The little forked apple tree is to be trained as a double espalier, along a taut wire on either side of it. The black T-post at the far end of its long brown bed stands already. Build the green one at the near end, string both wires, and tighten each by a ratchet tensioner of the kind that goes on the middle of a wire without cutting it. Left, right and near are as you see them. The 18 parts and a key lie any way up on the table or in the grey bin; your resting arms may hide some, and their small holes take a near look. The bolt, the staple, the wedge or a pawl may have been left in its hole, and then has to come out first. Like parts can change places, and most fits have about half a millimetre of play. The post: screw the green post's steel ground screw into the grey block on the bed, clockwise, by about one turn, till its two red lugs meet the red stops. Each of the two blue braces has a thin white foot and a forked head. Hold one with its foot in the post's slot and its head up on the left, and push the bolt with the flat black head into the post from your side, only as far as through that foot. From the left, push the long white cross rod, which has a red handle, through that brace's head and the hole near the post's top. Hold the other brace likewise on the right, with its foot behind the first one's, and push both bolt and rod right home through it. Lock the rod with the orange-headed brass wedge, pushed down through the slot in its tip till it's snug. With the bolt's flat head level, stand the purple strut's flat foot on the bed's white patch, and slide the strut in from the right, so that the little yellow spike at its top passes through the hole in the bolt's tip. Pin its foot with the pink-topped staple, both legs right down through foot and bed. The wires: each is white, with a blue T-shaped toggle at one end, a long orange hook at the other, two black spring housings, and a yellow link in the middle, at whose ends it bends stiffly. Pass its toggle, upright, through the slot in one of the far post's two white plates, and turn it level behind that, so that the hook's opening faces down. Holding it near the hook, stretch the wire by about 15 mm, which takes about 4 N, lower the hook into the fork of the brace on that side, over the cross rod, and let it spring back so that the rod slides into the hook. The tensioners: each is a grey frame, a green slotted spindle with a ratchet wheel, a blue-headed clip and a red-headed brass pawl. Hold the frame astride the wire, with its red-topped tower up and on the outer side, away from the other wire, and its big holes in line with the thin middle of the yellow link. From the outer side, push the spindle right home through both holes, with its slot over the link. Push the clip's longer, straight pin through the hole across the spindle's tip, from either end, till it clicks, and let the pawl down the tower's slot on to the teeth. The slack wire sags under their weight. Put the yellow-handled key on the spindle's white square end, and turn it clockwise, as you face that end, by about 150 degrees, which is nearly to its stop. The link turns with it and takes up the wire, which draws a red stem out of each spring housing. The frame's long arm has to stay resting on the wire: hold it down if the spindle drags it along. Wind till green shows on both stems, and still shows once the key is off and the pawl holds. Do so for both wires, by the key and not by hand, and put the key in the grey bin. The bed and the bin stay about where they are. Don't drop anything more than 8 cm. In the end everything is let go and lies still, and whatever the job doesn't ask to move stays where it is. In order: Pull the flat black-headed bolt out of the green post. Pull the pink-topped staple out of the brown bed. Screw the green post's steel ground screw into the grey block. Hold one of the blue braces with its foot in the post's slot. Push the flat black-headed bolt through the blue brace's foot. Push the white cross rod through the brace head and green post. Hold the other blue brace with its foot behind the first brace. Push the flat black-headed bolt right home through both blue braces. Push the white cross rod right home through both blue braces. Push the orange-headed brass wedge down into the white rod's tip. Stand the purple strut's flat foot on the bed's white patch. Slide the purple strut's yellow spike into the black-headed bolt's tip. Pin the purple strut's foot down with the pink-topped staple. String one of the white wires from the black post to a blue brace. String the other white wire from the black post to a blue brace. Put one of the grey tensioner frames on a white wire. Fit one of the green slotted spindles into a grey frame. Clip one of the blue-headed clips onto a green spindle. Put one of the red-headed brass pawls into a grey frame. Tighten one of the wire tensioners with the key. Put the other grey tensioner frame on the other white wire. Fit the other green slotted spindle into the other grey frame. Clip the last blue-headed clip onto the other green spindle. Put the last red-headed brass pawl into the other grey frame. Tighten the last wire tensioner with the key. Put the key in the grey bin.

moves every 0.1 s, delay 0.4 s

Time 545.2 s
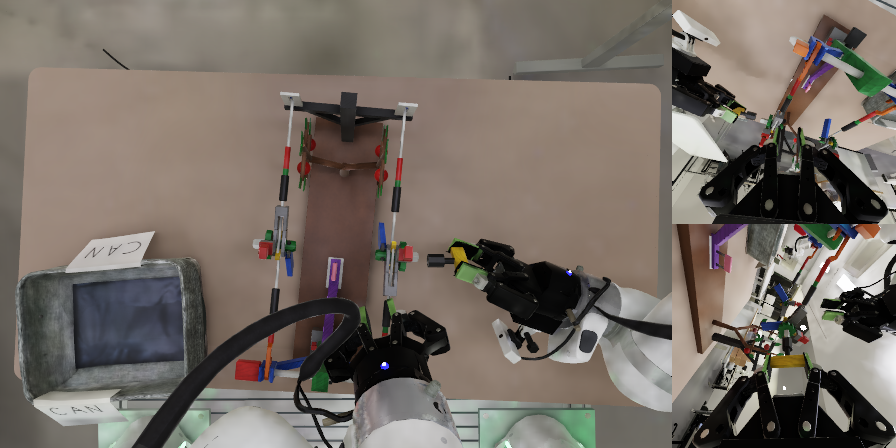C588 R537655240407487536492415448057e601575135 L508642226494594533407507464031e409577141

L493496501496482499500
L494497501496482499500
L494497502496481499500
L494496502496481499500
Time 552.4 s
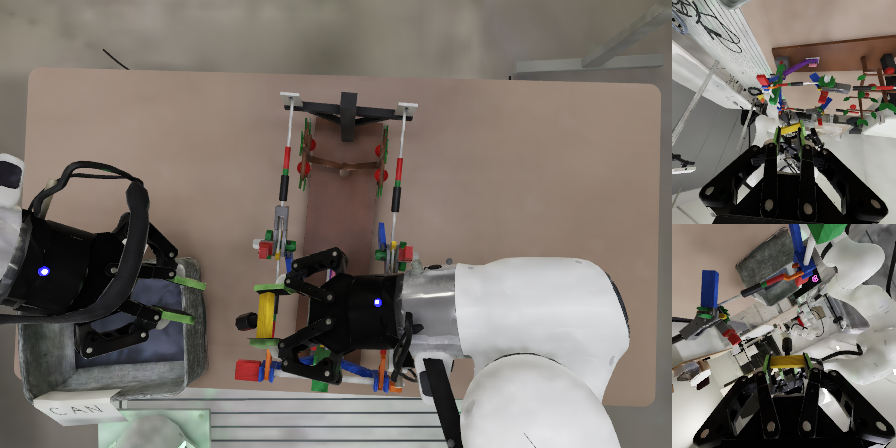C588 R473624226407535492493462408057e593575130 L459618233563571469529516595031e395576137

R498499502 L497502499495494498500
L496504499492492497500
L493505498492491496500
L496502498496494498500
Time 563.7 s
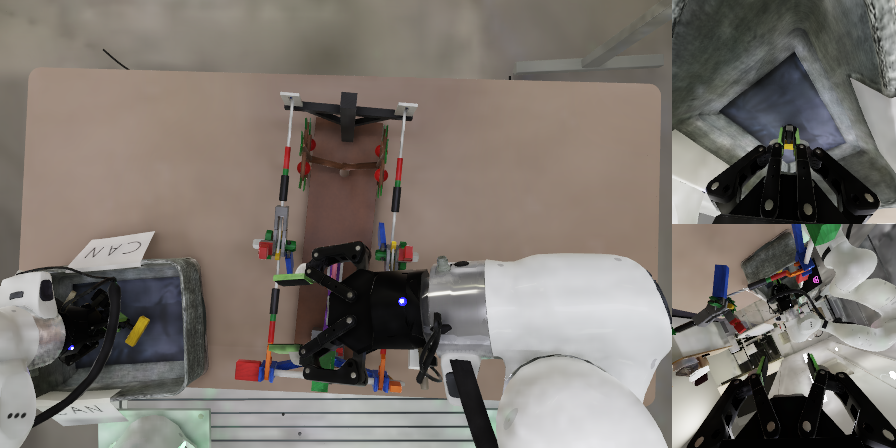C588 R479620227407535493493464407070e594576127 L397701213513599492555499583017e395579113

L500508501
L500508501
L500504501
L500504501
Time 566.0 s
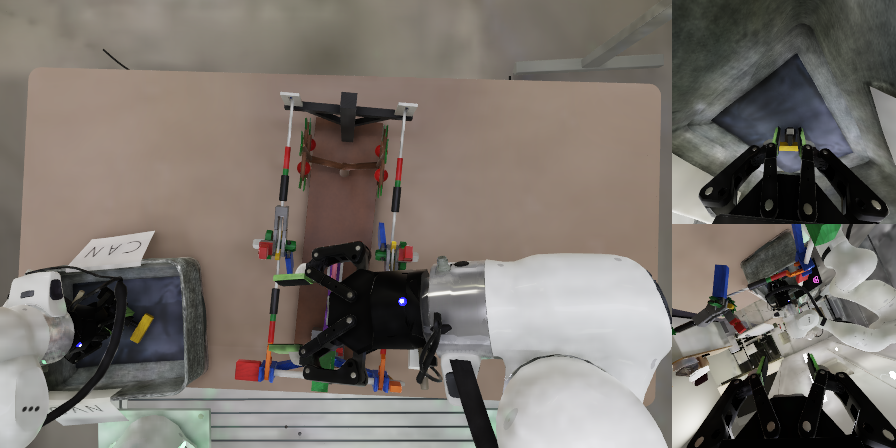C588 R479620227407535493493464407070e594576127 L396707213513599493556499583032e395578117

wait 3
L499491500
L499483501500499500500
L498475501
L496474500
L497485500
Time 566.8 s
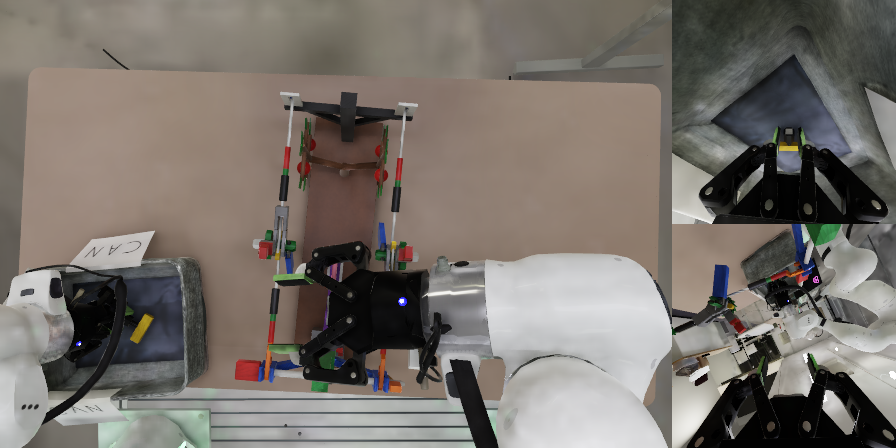C588 R479620227407535493493464407070e594576127 L396706213513599492556499583032e395578116

L499495500
L500502500
hold
hold
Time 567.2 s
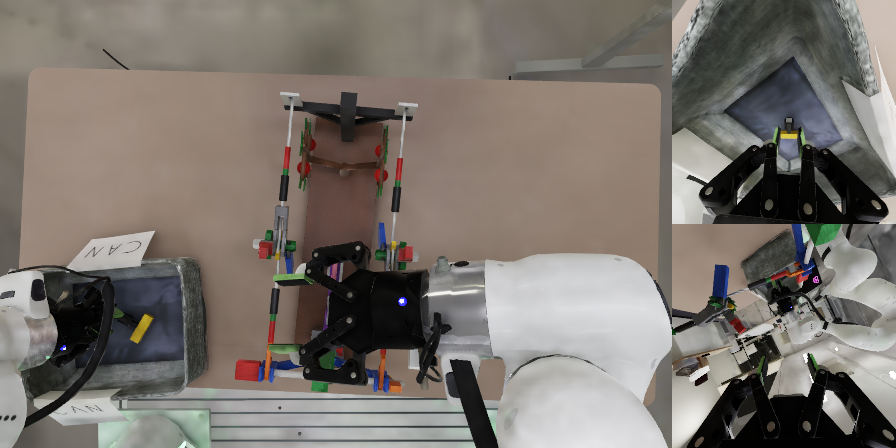C588 R479620227407535493493464407070e594576127 L395696214513599493556499583032e395580111

hold
hold
hold
R506498501 L499495500
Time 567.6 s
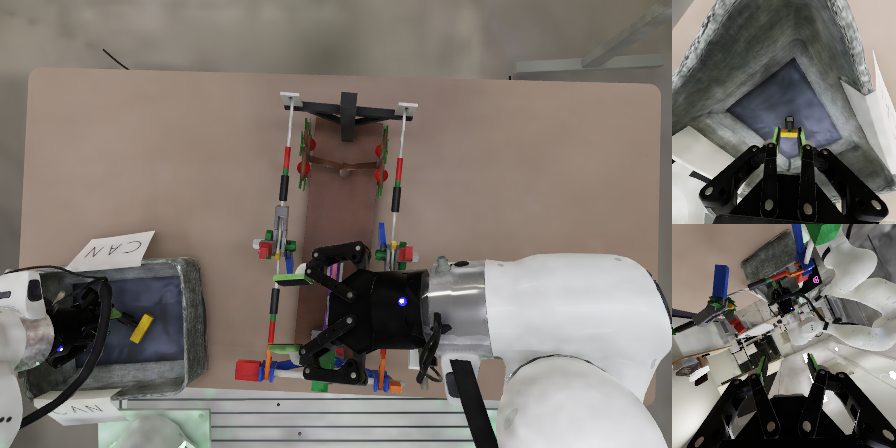C588 R479620227407535493493464407070e594576127 L396697214513599493555499583032e395580110

R512496501 L499490500
R519493501 L499479500
R522492501 L499471499
R517494501 L499464498
R512496500 L500465497
R507498500 L500470498
R506499500 L500482498
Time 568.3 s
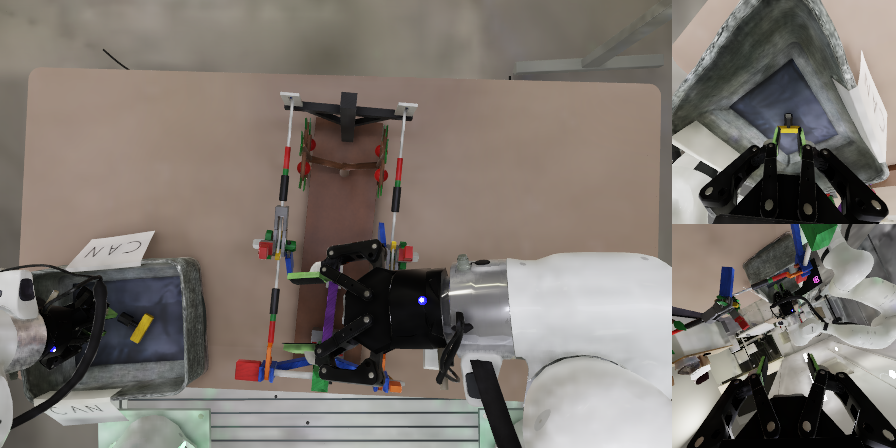C588 R485617228407535493493464407070e595576125 L395690214513599493555499583032e395581108

R503499500 L500486498
L500486498
L500484498
L500487498
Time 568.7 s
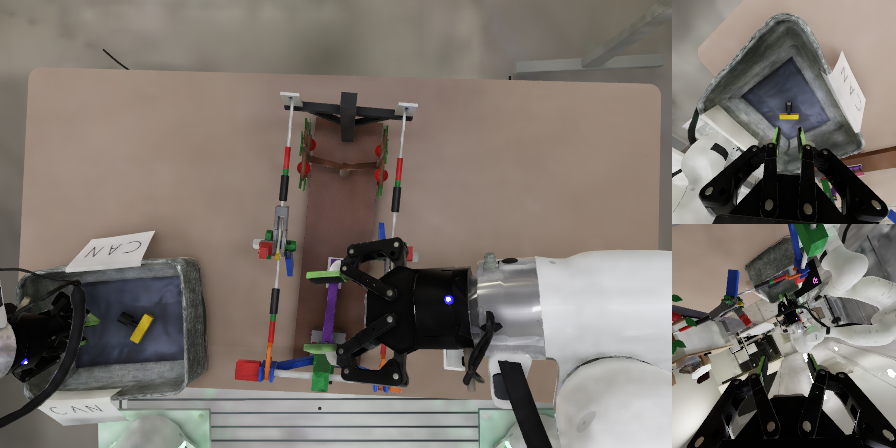C588 R489616228407535493493464407070e596576123 L395677214513599493555499583032e396583103

L500492498
L500494499
L500493498
L500492498
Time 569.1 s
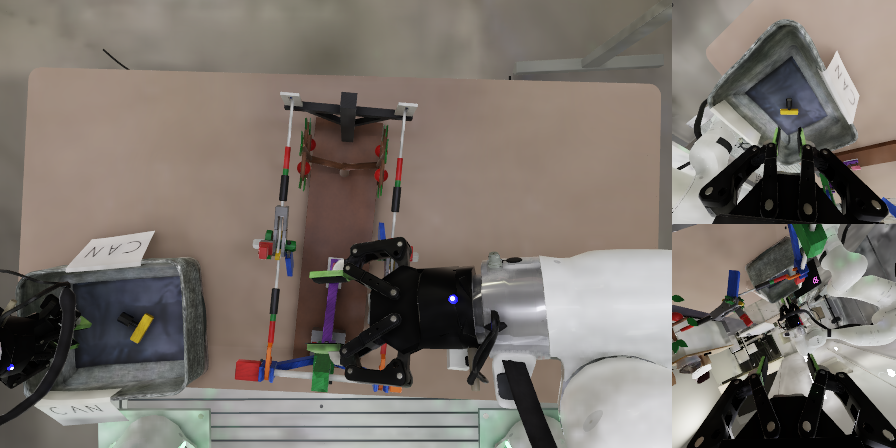C588 R489616228407535493493464407070e596576123 L395672214513599492555499583032e396584102

L500491498
L500492498
L500496499
hold
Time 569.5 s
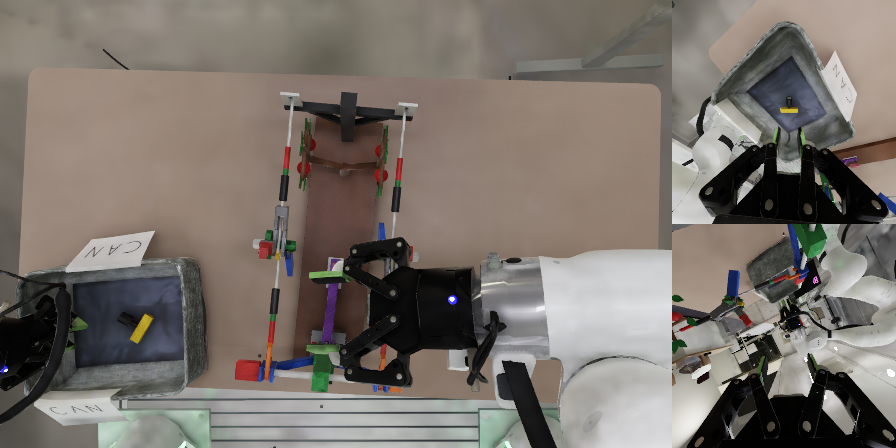C588 R489616228407535493493464407070e596576123 L395670214513599492555499583032e396584101

hold
hold
hold
hold
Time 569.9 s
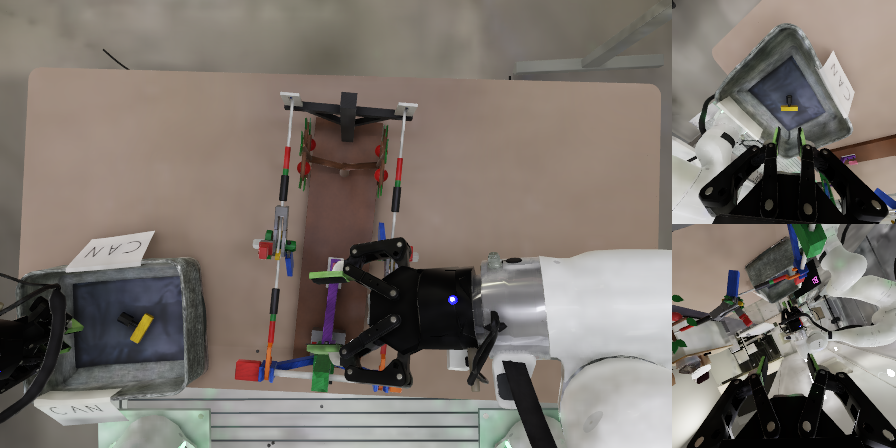C588 R489616228407535493493464407070e596576123 L395668214513599492555499583032e396584101

hold
hold
hold
hold
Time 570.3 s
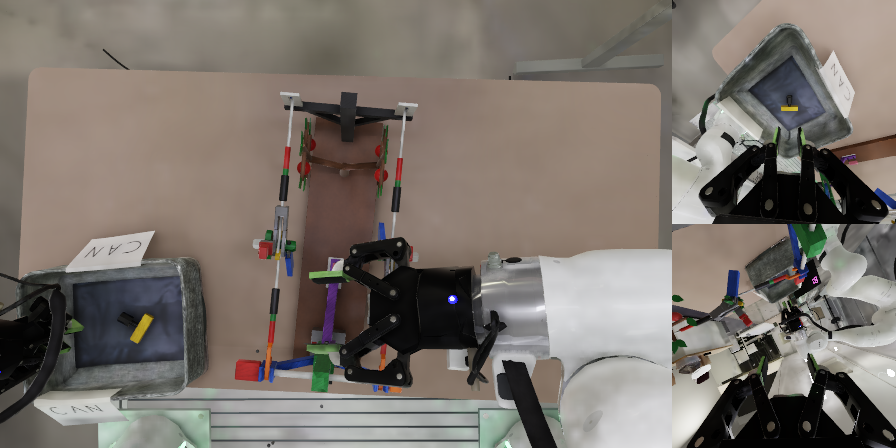C588 R489616228407535493493464407070e596576123 L395668214513599492555499583032e396584101

hold
hold
hold
hold
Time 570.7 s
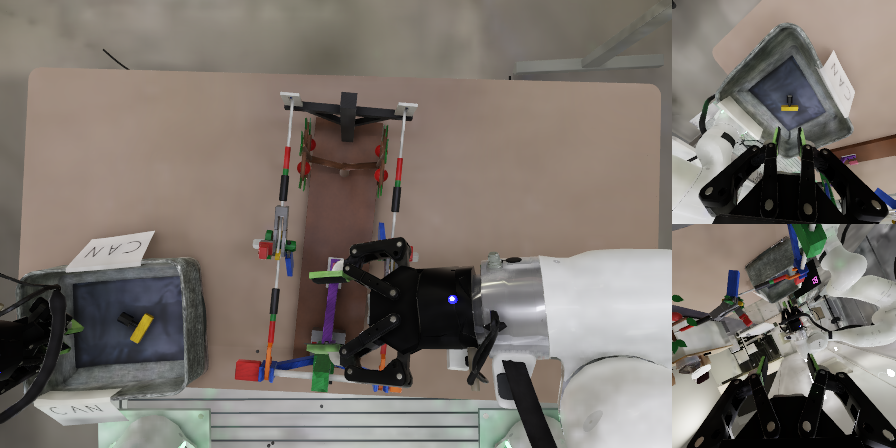C588 R489616228407535493493464407070e596576123 L395668214513599492555499583032e396584101

hold
hold
hold
hold
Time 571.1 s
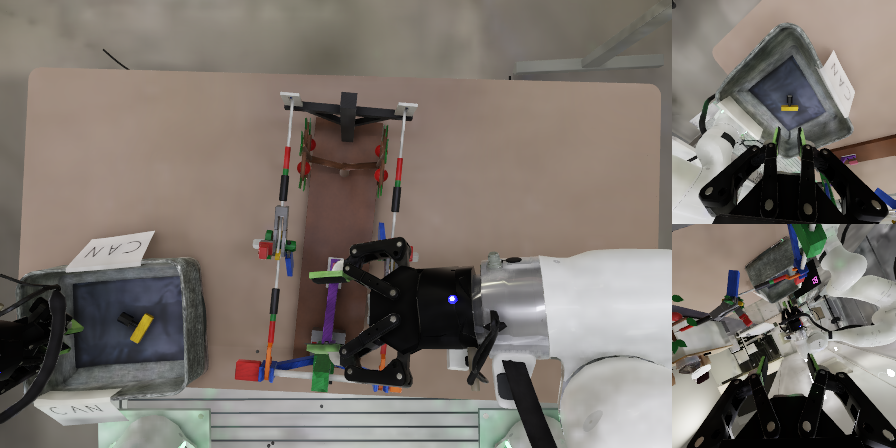C588 R489616228407535493493464407070e596576123 L395668214513599492555499583032e396584100

done
